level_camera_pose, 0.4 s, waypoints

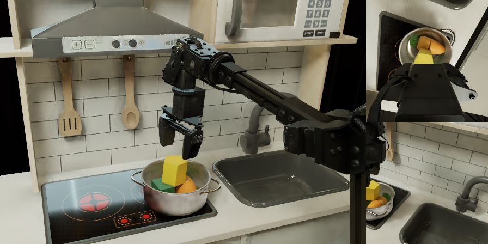R 1 284 584, -6 100 -4, 63 1 -78, 50. Camera 396, 1 39 92, 100 -3 0
R500571396494600496563501422050

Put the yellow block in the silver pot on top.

R505563389494600496563501422051
